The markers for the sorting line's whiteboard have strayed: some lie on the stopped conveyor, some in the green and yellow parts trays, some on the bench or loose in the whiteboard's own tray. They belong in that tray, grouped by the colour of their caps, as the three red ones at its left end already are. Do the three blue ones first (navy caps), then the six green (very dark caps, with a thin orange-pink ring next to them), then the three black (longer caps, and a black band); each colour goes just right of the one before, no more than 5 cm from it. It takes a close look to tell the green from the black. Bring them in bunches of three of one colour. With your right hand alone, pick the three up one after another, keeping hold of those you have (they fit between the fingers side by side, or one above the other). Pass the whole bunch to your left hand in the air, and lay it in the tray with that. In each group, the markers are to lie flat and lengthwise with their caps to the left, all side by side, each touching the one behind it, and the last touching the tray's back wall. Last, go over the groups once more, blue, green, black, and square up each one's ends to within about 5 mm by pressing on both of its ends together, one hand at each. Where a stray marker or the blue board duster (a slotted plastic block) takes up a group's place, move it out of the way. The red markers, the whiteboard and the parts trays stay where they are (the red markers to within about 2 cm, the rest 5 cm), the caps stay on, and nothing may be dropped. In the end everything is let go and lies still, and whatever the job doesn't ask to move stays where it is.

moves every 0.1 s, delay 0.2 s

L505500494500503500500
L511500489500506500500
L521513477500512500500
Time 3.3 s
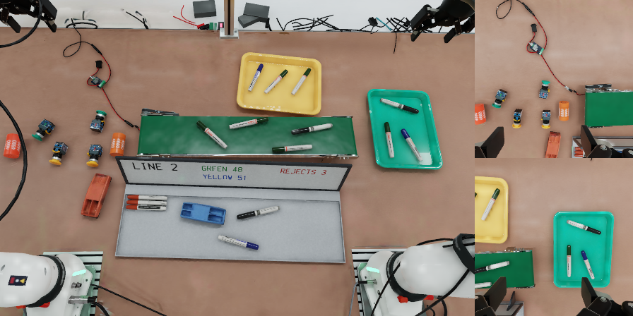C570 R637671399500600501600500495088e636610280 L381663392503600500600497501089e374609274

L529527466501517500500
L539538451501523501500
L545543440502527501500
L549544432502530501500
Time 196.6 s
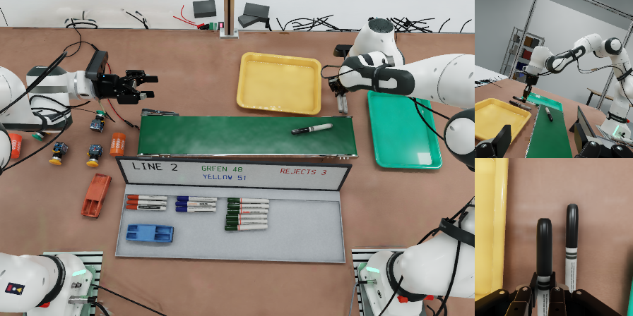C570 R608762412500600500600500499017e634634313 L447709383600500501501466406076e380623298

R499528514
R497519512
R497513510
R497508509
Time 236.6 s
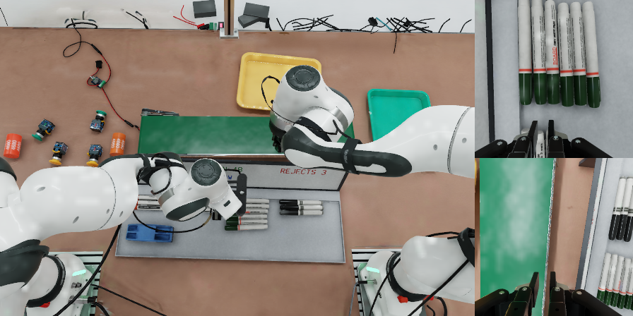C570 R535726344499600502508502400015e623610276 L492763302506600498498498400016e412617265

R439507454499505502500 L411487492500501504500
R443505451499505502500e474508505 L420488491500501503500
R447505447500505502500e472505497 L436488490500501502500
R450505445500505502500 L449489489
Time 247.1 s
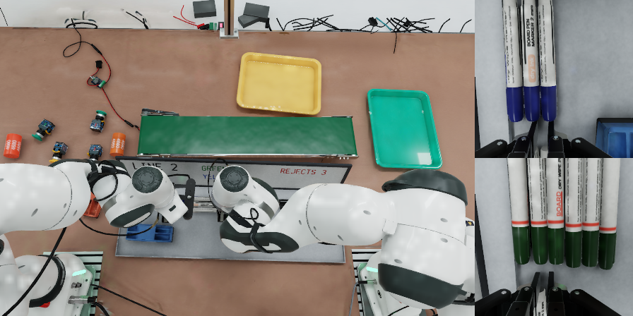C570 R495771303490599500497500400013e580627264 L454770302500600501497501400016e399611263

L496498502
L498498501
L499498500
L500498498
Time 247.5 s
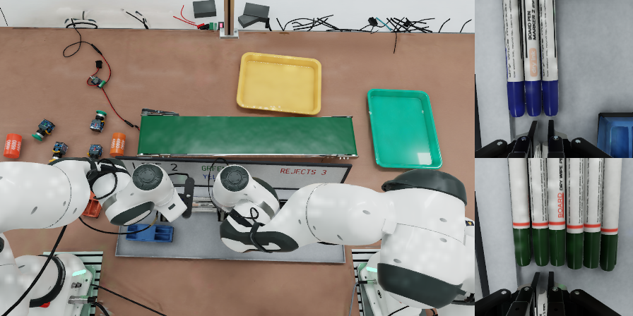C570 R495771303490599500497500400013e580627264 L452771302499600500497500400016e399611264

L501498498
L501498498
L501498498
L500499498
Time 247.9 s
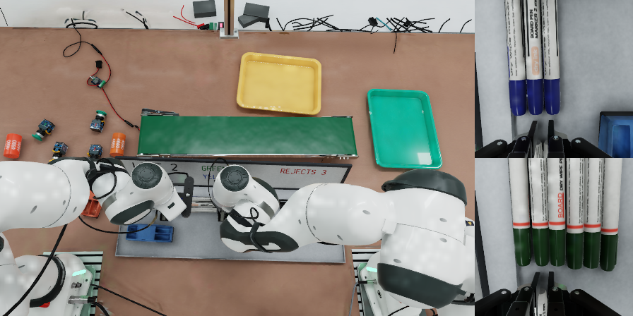C570 R495771303490599500497500400013e580627264 L452771303499600499497499400016e399611264

L500499498
hold
hold
hold
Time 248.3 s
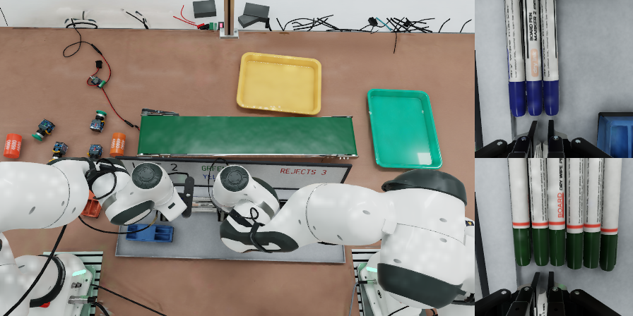C570 R495771303490599500497500400013e580627264 L452770302499600499497499400016e399610263

hold
R501495499500501499500
R501491499
R501484499 L499496499
R501477499499501498500 L499492499
R501468499498501498500 L499485499
R501462499498501497500 L499479499500500501500
R514468496e521481489 L499473500
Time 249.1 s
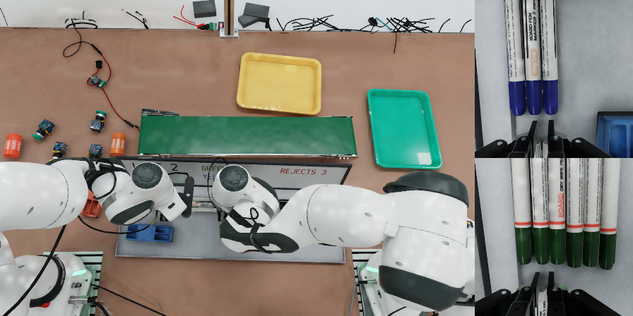C570 R495769303491600500497500400013e581626263 L452769302499600499497499400016e398610263

R528477492e525479488 L499469500
R550487486 L512476497
R568493477500501497500 L524485493
R579494474499501498517 L542494487
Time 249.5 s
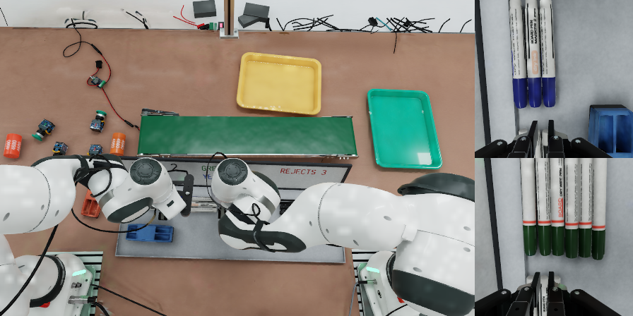C570 R497762303492600499497499400013e585622261 L453762302498600498497498400016e393608259

R583491474500500499517 L558501483
R584489474500500500517 L570504481501499502520
R583488473 L576509481500499503520
R573488474500500501500 L579513482500500503519
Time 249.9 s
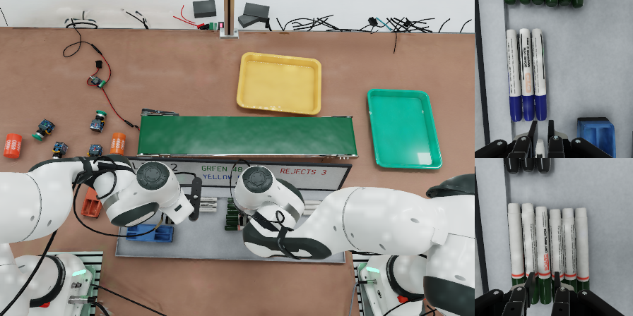C570 R517763298496600498496498400028e594616259 L462757297500600499496499400017e392607257

R563488476 L579515484501500503506
R540489481 L570516488501500503500
R522489487 L561516490502499503500
R508490492 L542515497502499503500
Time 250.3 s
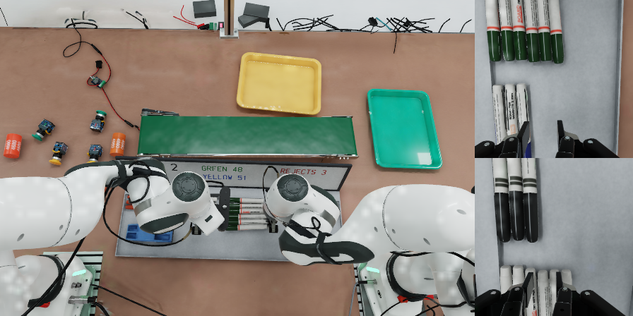C570 R538763293498600498498498400030e607610260 L482756290500600498496498400036e401611259

R502492495 L526514502502499503500
R500493497 L514512505502499502500
R501493497 L509511506503499502500
R501493496 L507510506503499502500
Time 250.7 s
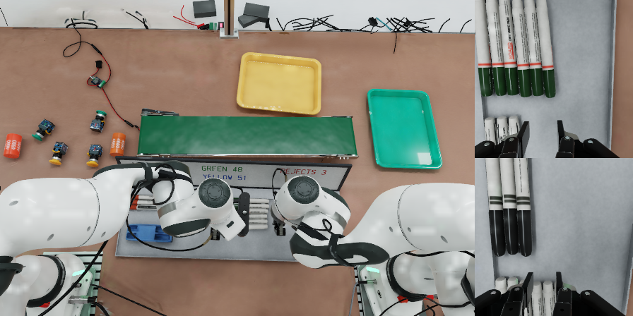C570 R541762291497600497498497400030e612608260 L493757287499600497496497400036e409614261

R502494496 L507509506503499502500
R501496497 L507509504
R501498499 L505508503
L503505502
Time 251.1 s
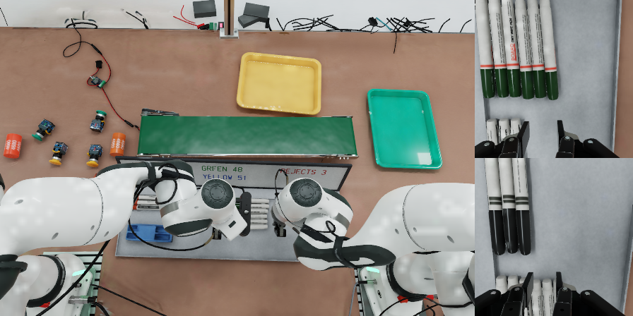C570 R541760291496600498497498400030e614608260 L494758288498600498497498400036e410615261

R500501502 L501502501
R500502503
R500502502 L499497500
R499502502 L498497500
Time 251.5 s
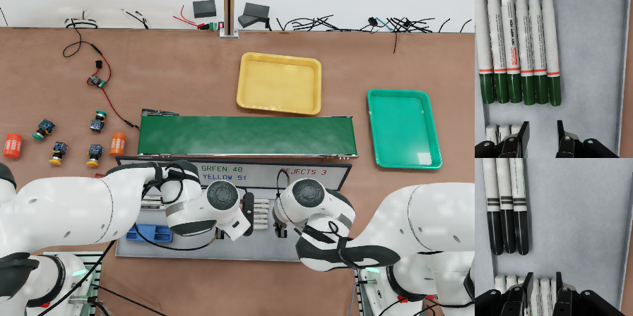C570 R541760290495600498497498400030e616607260 L495761288497600499497499400036e412617262

R499502502 L498497500
R499502502 L498497499
R499502502 L498497499
R499502502 L498497499
R499502502 L498497499
R499502502 L498498499
R499502502 L498498499
R499502502 L498499499
R499502502 L498500499
R499502502 L498501499
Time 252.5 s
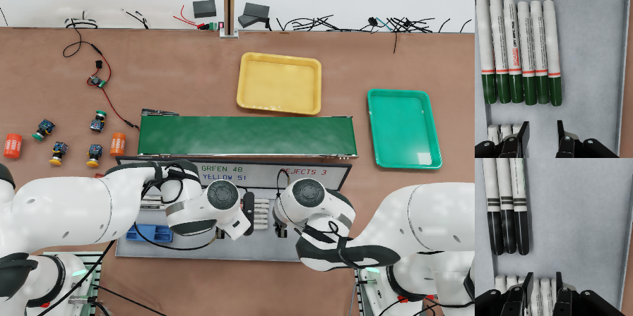C570 R541760290495600498497498400030e616607260 L496760289497600499497499400036e412617262

R499502502 L498501499
R499501502 L498501499
R499501502
hold
hold
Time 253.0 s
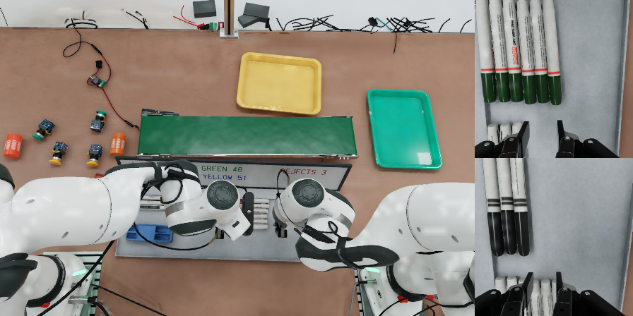C570 R542760290496600498497498400030e615608260 L495760289496600499497499400036e412616262

hold
hold
hold
hold
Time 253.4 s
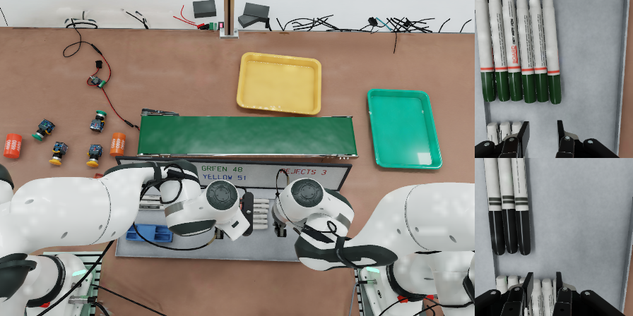C570 R541760291496600498497498400030e614608260 L495760288496600499497499400036e412616262

R501507503500500501535 L501509505500500498540
R501516507501500503535 L501518509500500497540
R502523509501500503534 L500526512500500497540
R504529509502499503521 L500533515500501498527
R504528505502499502508 L501533515500501499513
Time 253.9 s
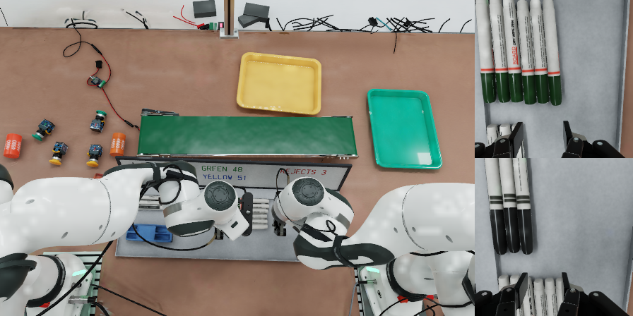C570 R541762292494600499496498400051e612608260 L495761289498600500497500400057e412617262

R503524502 L503531513
R502517500 L504525510
R500511500 L505520509
R498506500 L506515508
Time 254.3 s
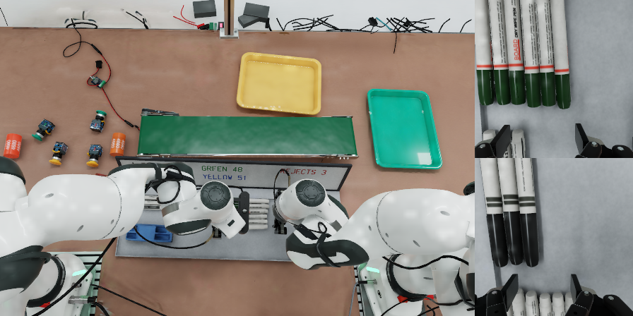C570 R542769295492600501496500400066e604611260 L494768291500600500498500400077e415619264

R497503500 L506512509
R497501499 L507510509
R498500499 L507509509
R498500498 L507508509
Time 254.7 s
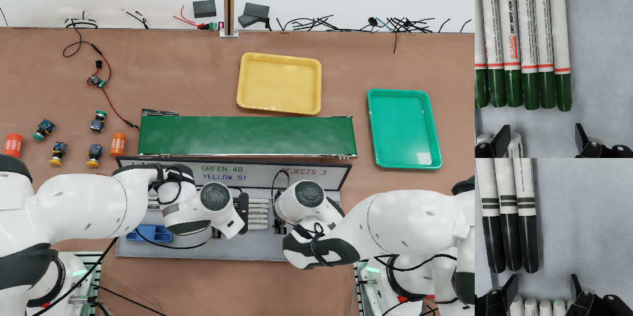C570 R542772295492600501496500400066e601613261 L493770291500600500498500400077e417620265

R499500498 L507508509
R499500498 L507508508
L506508508
L505507506
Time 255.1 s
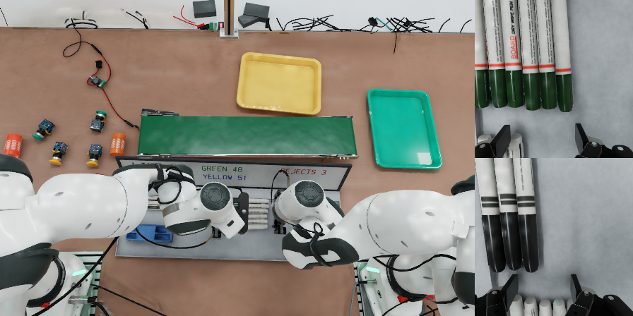C570 R542772295492600501496500400066e601613261 L494771291500600500498500400077e417620265

L503505503
L502502501
hold
L500497498
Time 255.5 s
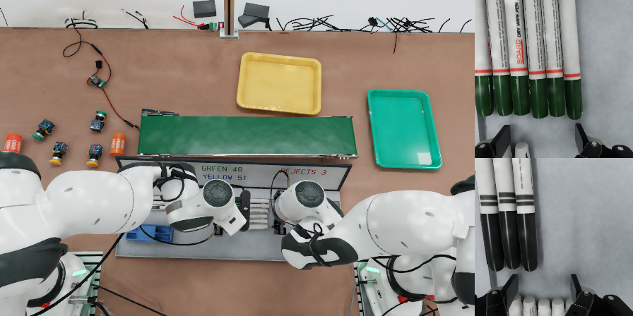C570 R542772295491600500496500400066e601613261 L495773293500600500497500400077e419622267

L499497498
L498497498
L498497498
L498497498
L498497498
L498497498
L498497498
L498497498
R498500500500500501500 L500498498501500499500
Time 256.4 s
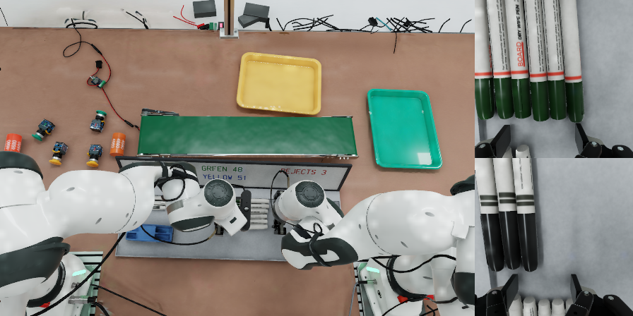C570 R542772295491600500496500400066e601613261 L496773293500600500497500400077e419623267

R496500501501500502500 L502499498501500498500
R495500501501500503500 L504500498501500497500
R494500502501500503500 L505501498501499497500
R495500502 L505501499501499497500
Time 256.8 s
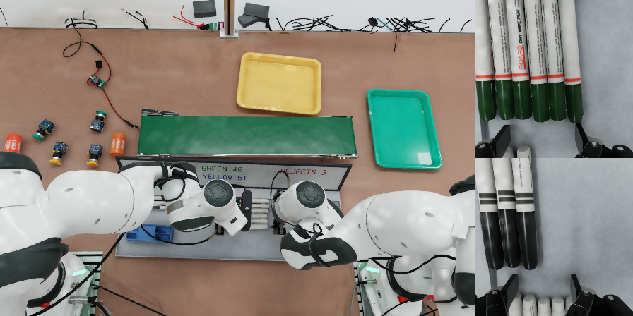C570 R541772295490599501496501400065e600613261 L496772294501600500496500400077e419622267

R495500502501500502500 L505501499501499497500
R496500502 L503502499
R496500501 L501503498
R497500501 L500503498
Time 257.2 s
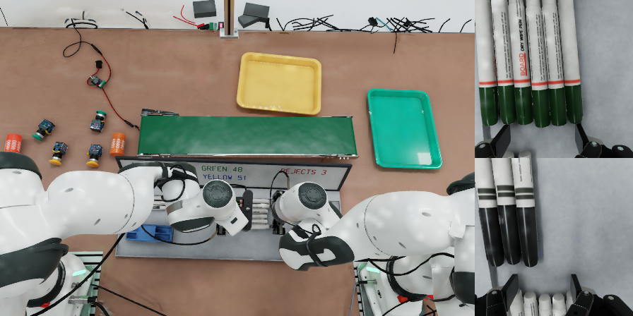C570 R540772295487599502496501400065e600613261 L498772294504600501496501400077e419622267

R497500501 L500503498
R497500501 L500503498
R497499501 L500502498
R497499501 L501502499
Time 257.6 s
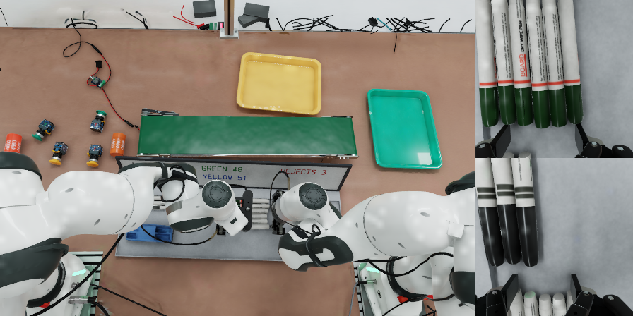C570 R540772295487599502496502400065e600613261 L498772294504600501496501400077e419622267

R497499500
R497500500
R498500500
R498500500
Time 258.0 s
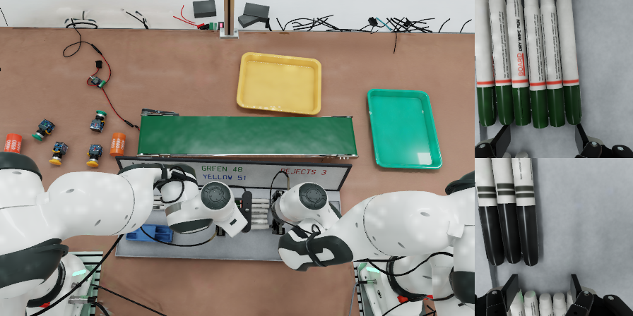C570 R540772295487599502496502400065e600613262 L498773293505600501497502400077e419622267

R498500500
R498499500
R498499500
R498499500
R498499500
R498499500
hold
R499499500 L500500501
R500499501 L499500501
R501500501 L498500501500500501500
L498500502
L498500502
L498500501
R502500501 L498500501
R502500501499500499500 L498500501
R504500501 L496500501499500502500
R506500500499500498500 L495500501
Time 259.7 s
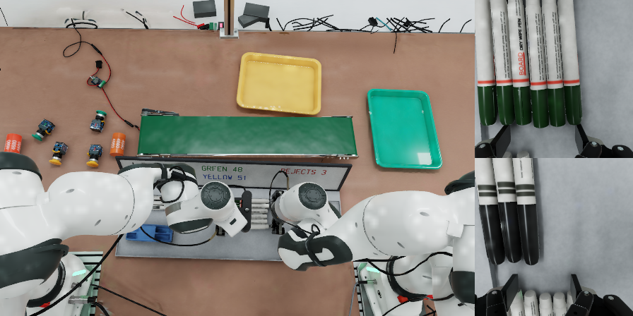C570 R539772295487599502496502400065e600613262 L498773293504600502497502400077e419622267

R508500500499500497500 L494500501
R511500500498500496500 L493500500499500503500
R511501498498500496500 L493500500499500503500
R510501496499501497500 L494500500
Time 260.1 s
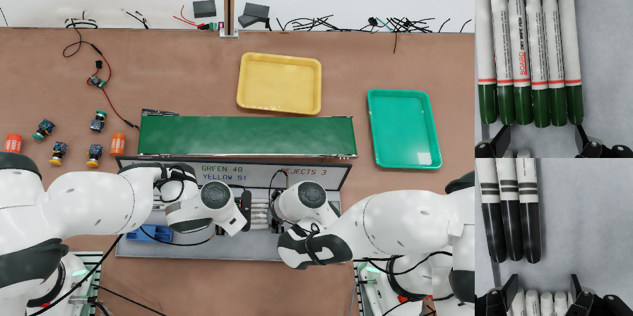C570 R539772296487599502497502400065e600613262 L497773294504600502497502400077e419622267

R510501494 L495499500
R510501493 L496499500
R510501493 L497499500
R510501494499501497500 L498498500
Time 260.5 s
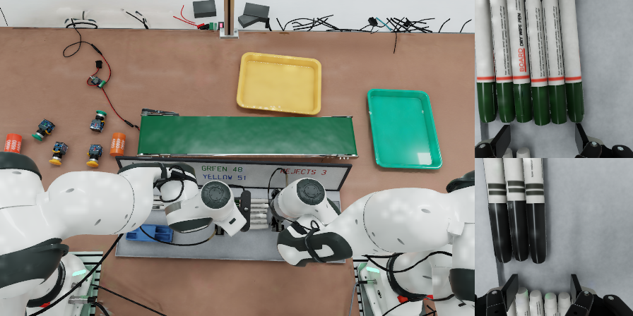C570 R539772297488599501497501400065e600613262 L496773294502600501497501400077e419622267

R510501494 L499498501
R509501495
R507500496
R505499497
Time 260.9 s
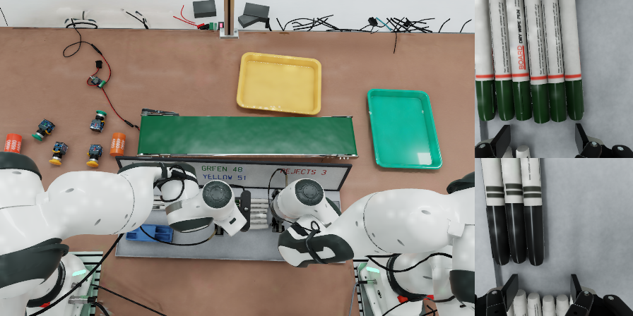C570 R540772296490599501497501400065e600613261 L496773294501600501497501400077e419622267

R503498498
R501497499
R499496500
R499496500 L500499498
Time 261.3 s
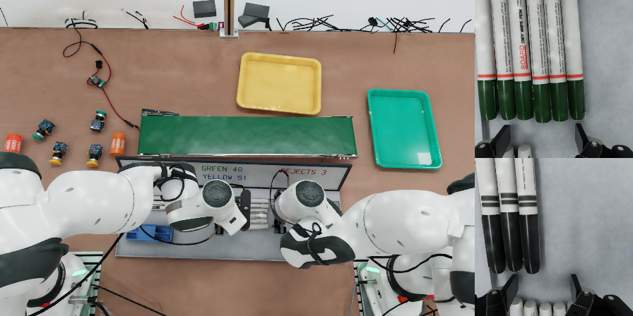C570 R542773295491600501497500400065e600613261 L496773294501600501498501400077e419622267

R499496500 L500499498
R499496500
R500497500
hold
hold
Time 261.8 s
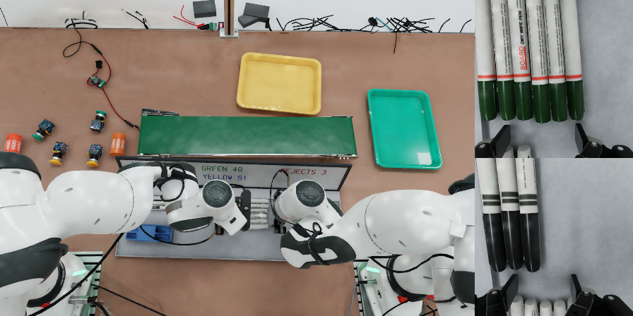C570 R542772295491600501497500400065e600613261 L496773294501600501497501400077e419622267

hold
hold
hold
hold
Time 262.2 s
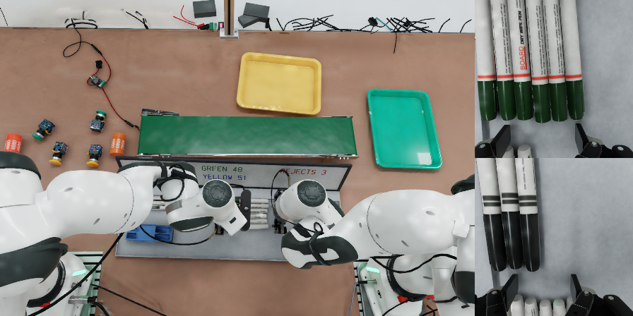C570 R542772295490600501497500400065e601613261 L496773294501600501497501400077e419622267

R499499502500500500460 L499498502500500500460
R499498504500500501460 L499496505500500499460
R499496505500500501460 L499493506500500499460
R499495505500500501465 L499492506500500499460
R499496505500500501481 L499493504500500500474
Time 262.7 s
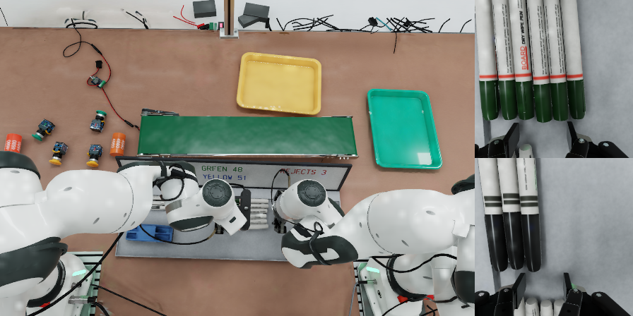C570 R542771296490600501497501400040e601613261 L496772294501600501497501400051e418622267

R500497503500500500489 L499496501500500500480
R500498501 L499498499500500500492
hold
hold
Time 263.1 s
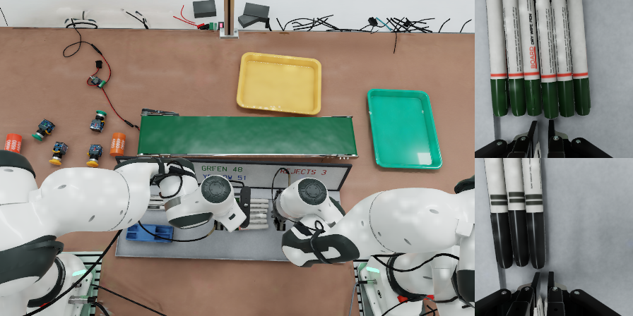C570 R542771297490599501496501400013e602612261 L496770296502600501497501400016e417621267

hold
hold
hold
hold
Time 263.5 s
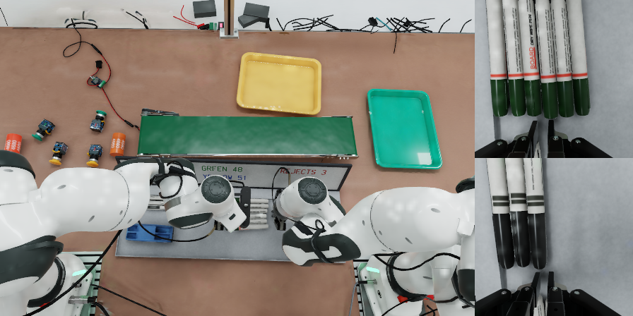C570 R542770297490599501496501400013e602612261 L496770296502600501497501400016e417621267

R497500500500500501500 L503500499500500499500
R495500501501500502500 L507500500500500497500
R493500502501500503500 L510500500501500496500
R491500502502500504500 L512500501501500495500
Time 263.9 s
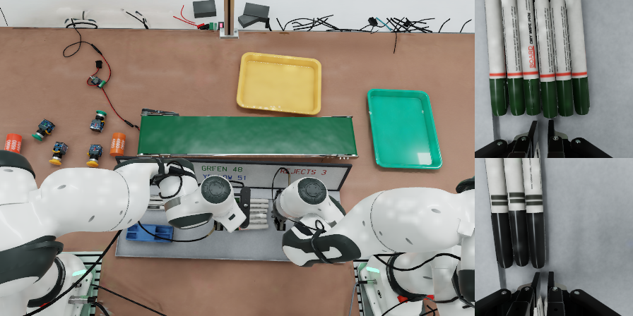C570 R542770297490599501496501400013e602612261 L496770296502600501496501400016e417621267

R490501503502500505500 L512500501501500495500
R491501505502499504500 L511501500501499496500
R495502507502498503500 L508502500501499497500
R497503508502499502500 L507503500
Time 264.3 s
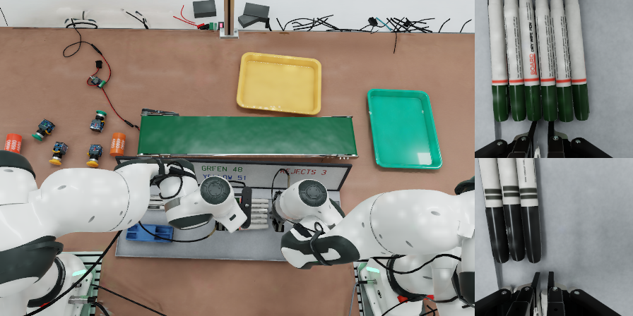C570 R540770295487599501495501400013e602612261 L498770296505600502496502400016e417621267

R497503507 L506503500
R497503506 L505503500
R497503506 L505503500
R498504505 L505503500
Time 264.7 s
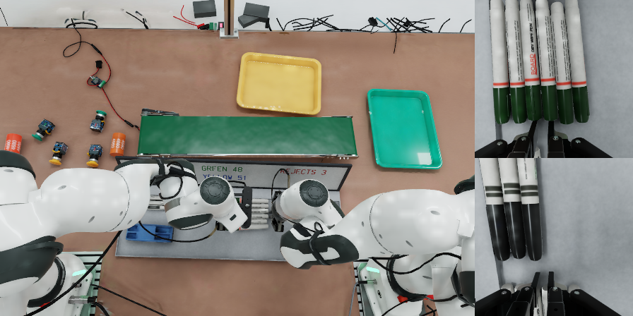C570 R539769296486599502495501400013e602612261 L498769296505600502496502400016e417621267

R498504505 L505503500
R498504504 L505503500
R498504503 L505503500
R497504502 L505502500
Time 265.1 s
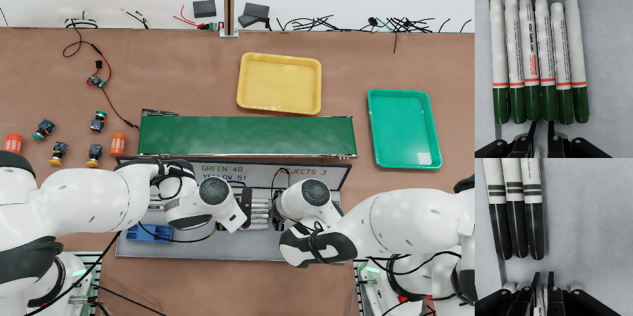C570 R539769297485599502496502400013e602612262 L499770296506600502496502400016e417621267

R497503501 L504502500
R497502500 L504502501
R496501500 L503502501
R495500500 L503501502
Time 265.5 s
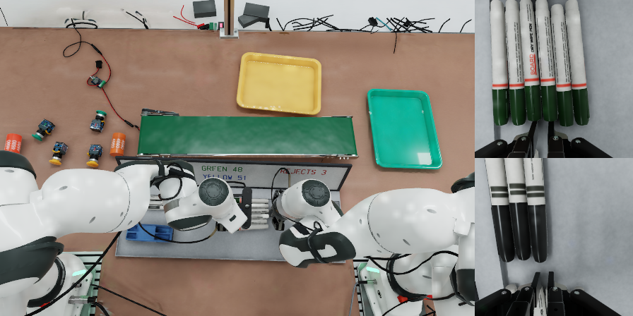C570 R540770297485599503496503400013e601613262 L499770296507600502497503400016e417621267

R495500500 L503501502
R496499499 L503500502
R496499499 L503499502
R496499499 L503499502
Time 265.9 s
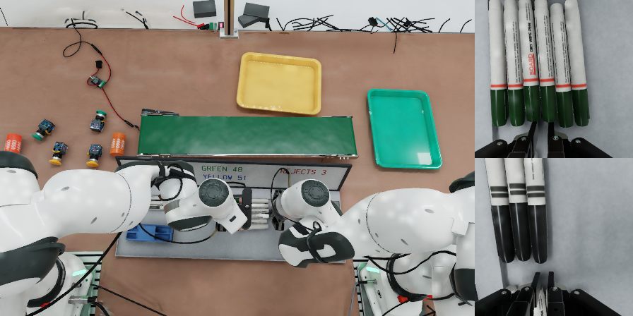C570 R540771298486599503496503400013e601613262 L499770295507600503497503400016e418622267

R496499499 L503499502
R496499499 L503499502
R496499499 L503499501
R496499499 L503499501
R498499499 L502499502
R499499500 L500499502
R500499500499500499500 L500499502499500501500
L499499503
L499499503
L499499502
R501499501 L499499502
R501499501 L498499502
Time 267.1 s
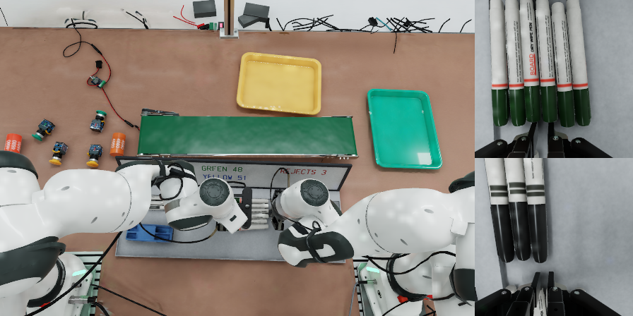C570 R539771297486599503496502400013e601613262 L499770296506600503497503400016e418622267

R503499501499500499500 L496499502499500502500
R505499500499500498500 L493499502
R507499500 L491499502499501503500
R510499499499501497500 L489499502499501503500
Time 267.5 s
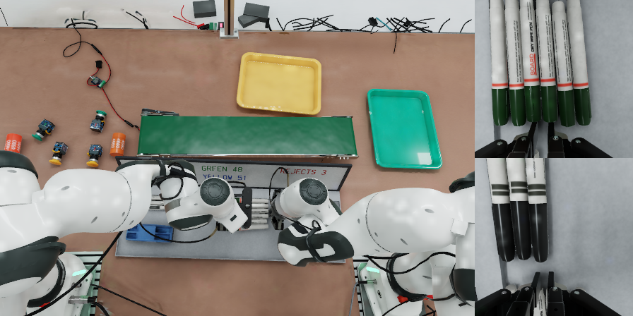C570 R539771298487599502497502400013e601613262 L499770296505600502497503400016e418622267

R510499499 L490499500499501503500
R511500498 L490500500
R511500497 L491500499
R511500497 L491500498
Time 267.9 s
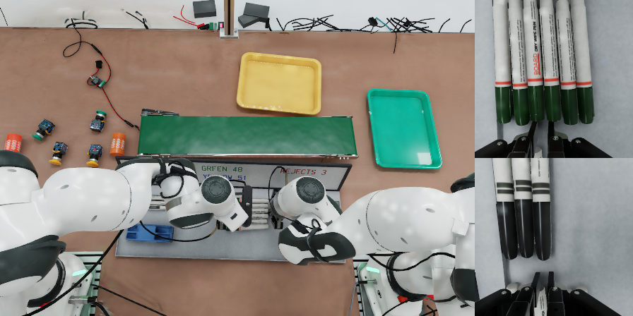C570 R539770298488599502498502400013e601613262 L498770297504600502498502400016e418622267

R511501497 L491500498
R511501497 L491500498
R511501496 L491501498
R510500497 L491500498
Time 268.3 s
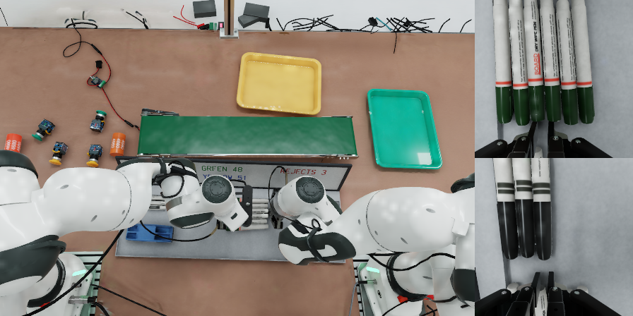C570 R539770298488599502498502400013e601613261 L498770297504600502498502400016e418622267

R510500497 L493500498
R508499497 L495499498
R506499497 L496499497
R503497498 L496499497
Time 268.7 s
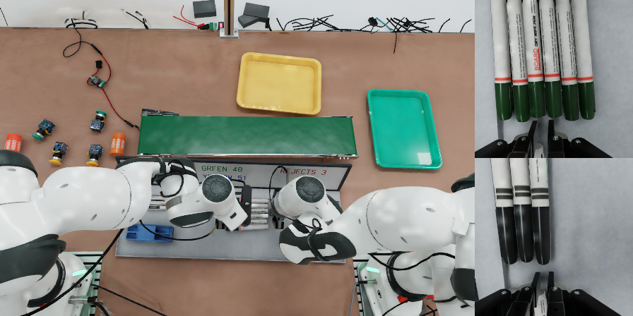C570 R541771298490599501497501400013e601613262 L497771297502600502497502400016e418622268

R501496499 L496499498
R499496500 L497499499
R499496500 L498498500
R499497500 L499497500
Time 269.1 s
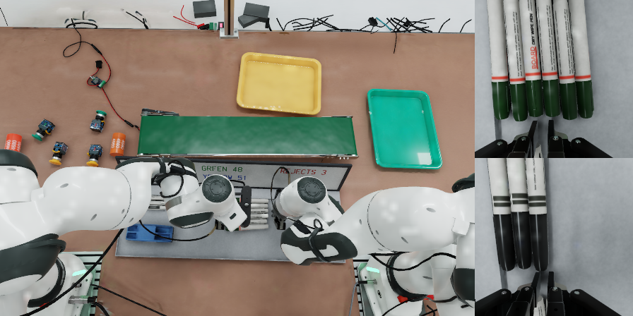C570 R542771297490600501497501400013e601613262 L496771297502600501496501400016e418622268

L499497500
L499497500
L500498500
hold
